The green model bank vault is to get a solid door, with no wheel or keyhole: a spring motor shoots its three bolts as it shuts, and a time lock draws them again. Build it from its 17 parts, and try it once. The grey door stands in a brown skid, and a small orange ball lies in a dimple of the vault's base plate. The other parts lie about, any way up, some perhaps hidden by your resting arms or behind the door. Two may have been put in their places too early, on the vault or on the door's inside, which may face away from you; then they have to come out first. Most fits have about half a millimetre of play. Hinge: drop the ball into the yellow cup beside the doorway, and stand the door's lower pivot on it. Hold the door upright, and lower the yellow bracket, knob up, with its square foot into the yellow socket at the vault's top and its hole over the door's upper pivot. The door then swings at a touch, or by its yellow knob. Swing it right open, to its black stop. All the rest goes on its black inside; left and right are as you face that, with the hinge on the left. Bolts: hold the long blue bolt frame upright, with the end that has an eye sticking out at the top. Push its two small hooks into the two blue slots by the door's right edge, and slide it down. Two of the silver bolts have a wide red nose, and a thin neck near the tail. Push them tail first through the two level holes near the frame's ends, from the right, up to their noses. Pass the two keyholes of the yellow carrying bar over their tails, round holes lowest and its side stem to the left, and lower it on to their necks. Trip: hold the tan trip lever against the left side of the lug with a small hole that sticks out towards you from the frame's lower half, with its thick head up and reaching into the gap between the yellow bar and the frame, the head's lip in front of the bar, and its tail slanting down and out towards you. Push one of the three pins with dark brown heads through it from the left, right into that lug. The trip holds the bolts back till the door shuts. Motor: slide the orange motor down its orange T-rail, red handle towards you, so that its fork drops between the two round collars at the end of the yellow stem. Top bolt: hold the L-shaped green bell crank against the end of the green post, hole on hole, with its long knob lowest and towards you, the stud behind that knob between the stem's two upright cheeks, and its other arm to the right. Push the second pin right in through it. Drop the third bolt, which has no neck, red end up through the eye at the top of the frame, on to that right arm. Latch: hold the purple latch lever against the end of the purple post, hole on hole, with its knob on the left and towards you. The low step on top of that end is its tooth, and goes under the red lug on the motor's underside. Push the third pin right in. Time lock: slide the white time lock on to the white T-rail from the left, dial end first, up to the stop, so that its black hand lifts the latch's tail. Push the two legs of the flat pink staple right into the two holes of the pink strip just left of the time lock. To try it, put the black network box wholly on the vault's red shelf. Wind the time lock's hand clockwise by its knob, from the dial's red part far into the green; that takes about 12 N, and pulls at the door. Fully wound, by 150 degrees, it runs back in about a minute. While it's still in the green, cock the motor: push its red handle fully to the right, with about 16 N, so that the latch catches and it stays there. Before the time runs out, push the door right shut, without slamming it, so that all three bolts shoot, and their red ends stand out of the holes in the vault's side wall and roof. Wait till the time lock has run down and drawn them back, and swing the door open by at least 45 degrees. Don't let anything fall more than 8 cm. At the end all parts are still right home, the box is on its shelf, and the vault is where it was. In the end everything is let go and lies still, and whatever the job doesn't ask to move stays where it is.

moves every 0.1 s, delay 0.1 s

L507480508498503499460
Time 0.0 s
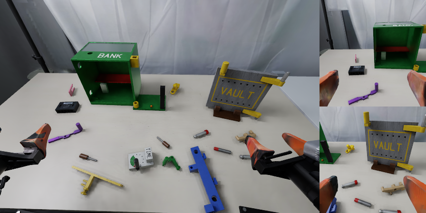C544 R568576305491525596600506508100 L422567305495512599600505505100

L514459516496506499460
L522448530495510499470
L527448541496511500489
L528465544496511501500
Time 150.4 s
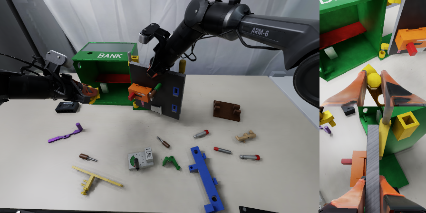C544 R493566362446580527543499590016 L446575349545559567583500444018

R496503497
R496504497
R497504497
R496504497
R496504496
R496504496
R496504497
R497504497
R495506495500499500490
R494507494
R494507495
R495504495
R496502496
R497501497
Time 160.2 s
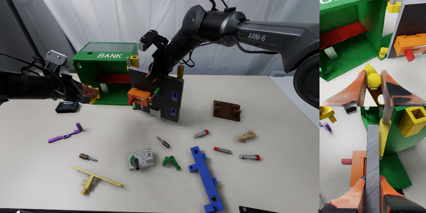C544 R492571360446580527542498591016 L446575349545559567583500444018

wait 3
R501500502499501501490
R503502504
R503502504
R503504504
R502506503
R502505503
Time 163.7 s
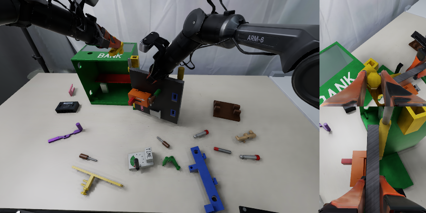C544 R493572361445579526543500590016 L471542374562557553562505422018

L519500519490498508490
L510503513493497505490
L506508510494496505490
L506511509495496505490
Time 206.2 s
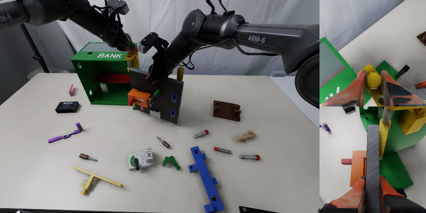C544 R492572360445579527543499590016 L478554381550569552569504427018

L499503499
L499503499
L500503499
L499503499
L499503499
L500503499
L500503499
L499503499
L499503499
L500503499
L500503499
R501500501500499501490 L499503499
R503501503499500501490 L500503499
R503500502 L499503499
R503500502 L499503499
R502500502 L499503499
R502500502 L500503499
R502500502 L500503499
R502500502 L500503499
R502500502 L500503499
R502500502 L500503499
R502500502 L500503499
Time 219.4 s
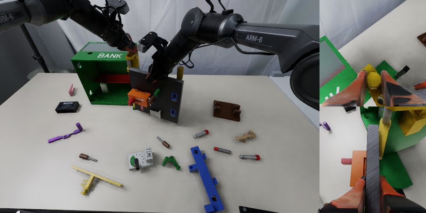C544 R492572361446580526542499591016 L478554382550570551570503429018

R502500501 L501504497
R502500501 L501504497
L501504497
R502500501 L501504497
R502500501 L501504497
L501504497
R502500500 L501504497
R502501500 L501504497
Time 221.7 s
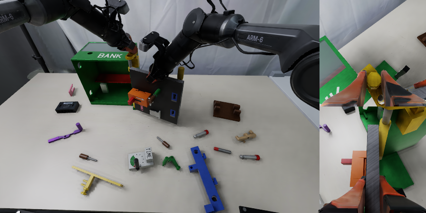C544 R493572361445579526544501590016 L478554382550570552570503429018

L501504497
R499501497503498499490 L501504497
R497501494503498498490 L501504497
R497501495503498498490 L501504497
R498500496 L501504497
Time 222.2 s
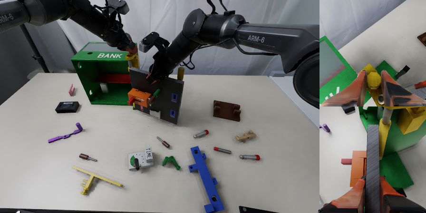C544 R492572361445579527544500590016 L478554382550570552570503428018

R498500497 L501504497
R498500497 L501504497
R498500498 L501504497
R498500498 L501504497
R498500497 L501504497
R498500497 L501504497
R498500498 L501504497
R498500498 L501504497
R498500498 L501504497
R498500497 L501504497
R498500497 L501504497
R499500498 L501504497
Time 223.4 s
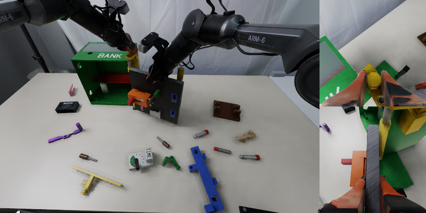C544 R492572360445579527543499590016 L478554382550570552570503428018

R499500498 L501504497
R499500498 L501504497
R500500500500500500490 L501504497
R501499502499500499490 L501504497
R501499502 L501504497
L501504497
L501504497
L501504497
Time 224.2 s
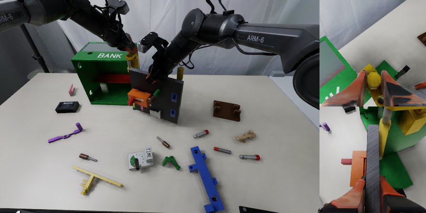C544 R492572361446580527543499590016 L478554382550570552570503428018

L501504497
L501504497
L501504497
L501504497
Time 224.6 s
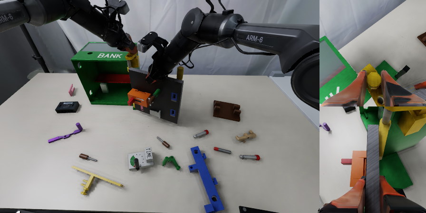C544 R492572361446580527543499590016 L478554382550570552570503428018

L501504497
L501504497
L501504497
L501504497
L501504497
L501503497
L501504497
R499500500 L501504497
R498500499 L501504497
R498500499 L501504497
R498500499 L501503498
R498500499 L501503498
R498500499 L501504497
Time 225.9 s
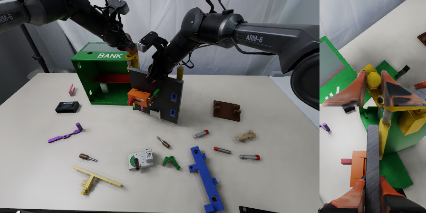C544 R492572361446580527543499590016 L478554381550570552570504428018

R498500499 L501503497
L501504498
R498500499 L501504498
R498500499 L501503498
L501503497
L501504497
L501503498
L501503498
L501503497
L501503497
L501503498
L499497500
L497491502499502500490
L497489501
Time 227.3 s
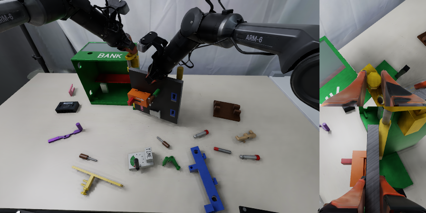C544 R492572361446580527543499590016 L478554382550571550569503428018

L497487501
L497484501
L498481501
L498482501
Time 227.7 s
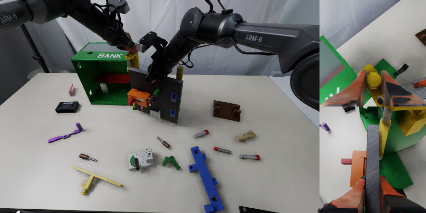C544 R492572361446580527543499590016 L478554382550572548568502427018

L497482500503499499490
L498482500504499498490
L498482500504499498490
L497482500504499499490
L497482500504499499490
L498482500504499499490
L497482500504499499490
L497482500504499499490
L498482500504499499490
L498482500504499499490
L498482500504499499490
L498482500504499499490
L498482500504499499490
L498482500504499499490
L497482500504499499490
L498482500504499499490
L498482500504499499490
L498482500504499498490
L498482500504499498490
L498482500504499499490
L498482500504500499490
L497482501504499499490
L498482500504499499490
L498482500504499499490
L498482500504499498490
L498482500504500499490
L498482501504500499490
L497482501504499499490
L497482500504499499490
L498482500504499499490
L498482501504499499490
L497482501504499498490
L498482500504499498490
L497482500504499499490
L497482501504500499490
L498482500504500499490
L498482500504499499490
L498482500504499499490
L498482500504500498490
L498482500504500499490
L497482501504500499490
L498482501504499499490
L498482500504499499490
L498482500504500498490
L498482501504500499490
L498482501504500499490
L498482500504499499490
L498482500504499499490
L498482501504500498490
L498482501504500499490
L500491500504499499490
L503499499503499500490
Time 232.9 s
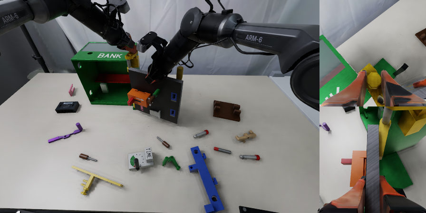C544 R492572361446580527543499590016 L478554382550572548568501427018

L503504497501500501490
L502509496499501501490
L501515495496501502490
L501521494494502503490
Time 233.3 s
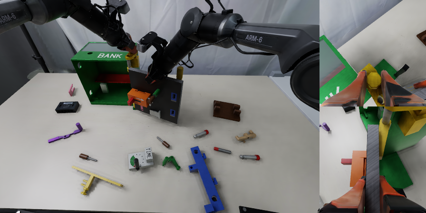C544 R492572361446580527543499590016 L478554382549571550569503428018

L501526492493502503490
L500530491492502503490
L501533491491503503490
L501533492491503503490
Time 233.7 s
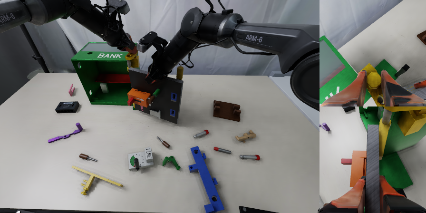C544 R492572361446580527544499590016 L478554381549571550569504428018

L500535491490502503490
L500536491490502503490
L500536491489502503490
L500536491489502503490
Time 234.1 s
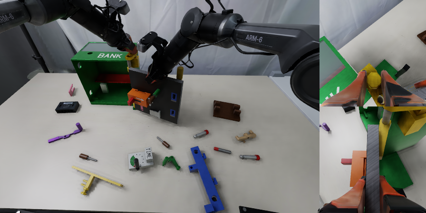C544 R492572361446580527544499590016 L478554381549570551569504427018

L501526495493501502490
L501516499496500501490
L501513500497500500490
L501512500498500500490
L501514500497500501490
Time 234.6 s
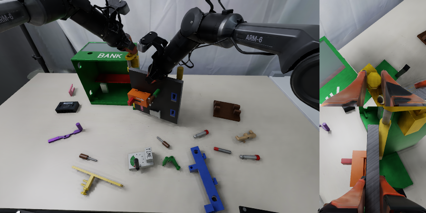C544 R492572361446580527544499590016 L478554381550570551569504428018

L502514499497500501490
L502514499496500501490
L501514500496500501490
L501514500496500501490
L501514500496500500490
L501514500496500500490
L502514500496500501490
L502514499496500501490
L502514499496500501490
L501514500496500501490
L501514500496500500490
L501514500496500500490
L499519497493501502490
L497524494490501502490
L498532490487502503490
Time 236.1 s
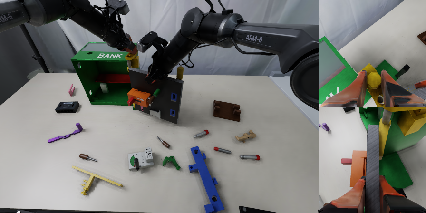C544 R492572361446580527544499590016 L478554381550570551569504428018

L499541486484503504490
L499549483481504505490
L499556479478504506490
L498560477477504506490
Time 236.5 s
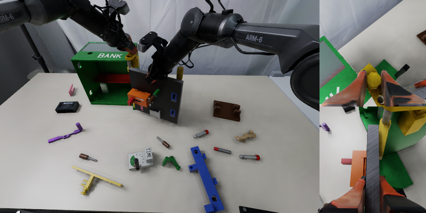C544 R492572361446580527544499590016 L478554381550571550568503427018

L498561476477504506490
L497561476478504506490
L498562476478504506490
L498562476478504506490
L497563476478503506490
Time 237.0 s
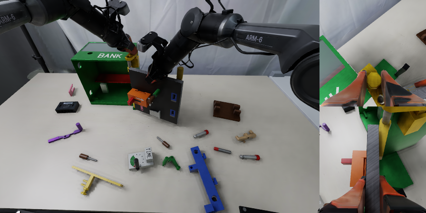C544 R492572361446580527544500590016 L478554381550571550568503427018

L497549484484502504490
L497535491489500503490
L497522496493499501490
L499511500498499500490
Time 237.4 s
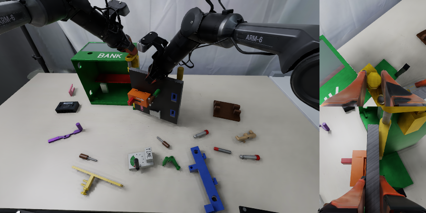C544 R492572361446580527544500590016 L478555381550571550568503427018

L499509501498499500490
L499508501499499500490
L499510501
L499511501
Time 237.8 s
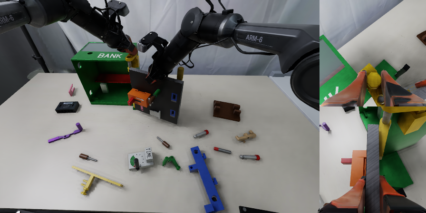C544 R492572361447580526544500590016 L478555381550570551569503428018

L499510501
L499510501
L499510501
L499510501
L499510501
L499510501
L499509501
L499509501
L499509501
L499509500
L499509501
L499509501
L499509500
L499509501
L499509501
L499509500
L500520495492501503490
L501531489487503506490
L500544483482504507490
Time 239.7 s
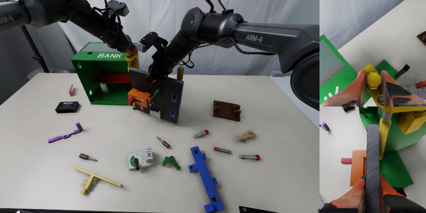C544 R492572361447580526544500590016 L478555381550570550569503428018

L498557477478505508490
L497556477479505507490
L497564472476505508490
L496574467472506509490
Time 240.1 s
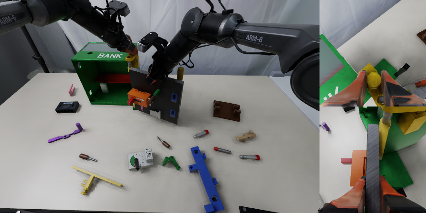C544 R492572361447580526544500590016 L478555381550571550568503427018

L496573467472506509490
L496571467473506509490
L496570467473506508490
L497566468474506508490
L497566468474506508490
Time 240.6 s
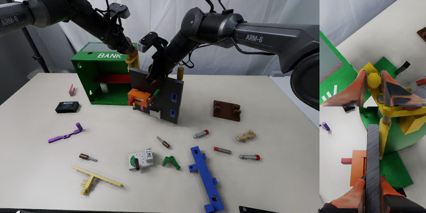C544 R492572361447580526544499590016 L478557381549573548568502427018

L498566468474506508490
L497566468474506508490
L497566468474506508490
L497566468475506508490
L497565468475506508490
L497566468474506508490
L497566468474506508490
L497565468475506508490
L500500500500500500490
hold
L500506498
L501509497497501501490
L500524491492502503490
L499538485486503504490
L498542484485504505490
L498552477480505506490
L498564469475506508490
L498568467474507508490
L497566468474507508490
L497566468474506508490
L497566468474506508490
L497566468474506508490
L497566468474506508490
L497565468475506508490
L497565468475506508490
L497565468474506508490
L497565468475506508490
L497565468475506508490
L497565468475506508490
L497565468475506508490
L496575461470507509490
L496575461470507509490
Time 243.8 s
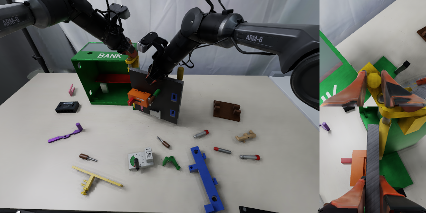C544 R492572361447580526544499590016 L478557381549573548568502427018

L496574462470507509490
L496573461471507509490
L496571461471507509490
L496571461471507509490
L496572461471507509490
L496571461471507509490
L496571461471507509490
L496572461471507509490
L496572461471507509490
L496572461471507509490
L496572461471507509490
L496572461471507509490
L500500500500500500490
hold
L500510498497501501490
L500512497496501501490
L501512497496501501517
L501512497496501501517
L501512497497501501514
L500507502
L499507502
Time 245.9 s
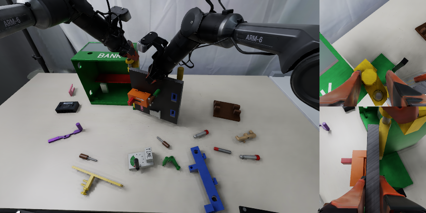C544 R492572361447580527544499590016 L478559380549575545567500426034

L499507503
L500507503
L500507503
L500507503
L500507503
L500507503
L500506503
L500506503
L500506503
L500506503
L500506503
L500506503
L500506503
L500505503
L500506503
L500506503
L500506503
L500505503
L500505503
L500505503
L500506503
L500505503
L500505503
L500506503
L500505503
L500505503
L500506503
L499507501498500501500
L499510499496501501500
L499509499496500501500
L499509499497500501500
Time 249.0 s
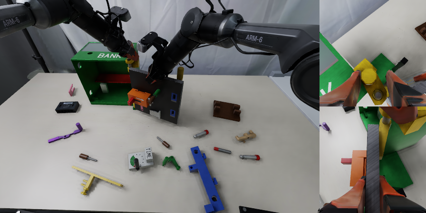C544 R492572361447580527544499590016 L478559379549575545567500426034

L499509499497500501500
L499509500497500501500
L499509499497500501500
L499509499497500501500
L499509499497500501500
L499509499497500501500
L499509499497500501500
L499509499497500501500
L499509499497500501500
L499509499497500501500
L499509499497500501500
L499509500497500501500
L499509499497500501500
L499509499497500501500
L499509499497500501500
L499509499497500501500
L499509499497500501500
L499509499497500501500
L499509499497500501500
L499509499497500501500
L499509499497500501500
L499509499497500501500
L499510499496501501500
L499509499496501501500
L498509499497500501500
L499510499497500501500
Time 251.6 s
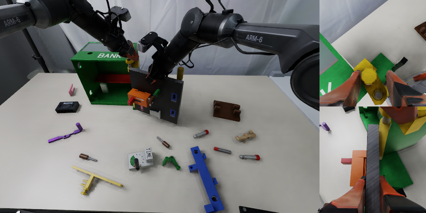C544 R492572361446580527544499590016 L478559379549575544567500426034

L499510499497500501500
L499510499497500501500
L499510499497500501500
L499510499497500501500
L499509499497500501500
L499510499497500501500
L499510499497500501500
L499510499497500501500
L499510499497500501500
L499510499497500501500
L499510499497500501500
L499509499497500501500
L499510499497500501500
L499510499497500501500
L498510499497500501500
L499509499497500501500
L499510499497500501500
L499510499497500501500
L499510499497500501500
L499510499497500501500
L498510499497500501500
L498510499496500501500
L498510499496500501500
L498509499496500501500
L498510499497500501500
L498510499497500501500
L498510499497500501500
